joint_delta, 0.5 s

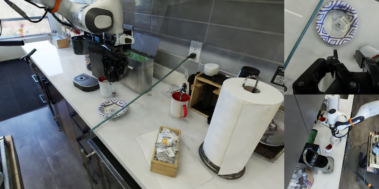R joints 10 11 -4 -109 1 121 -18, 597 65 178, -2 1 -100, -39 92 2, 44. Camera 248 -577 540, 53 66 -54, 78 -62 1

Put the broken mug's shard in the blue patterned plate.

R545528518525489514617499
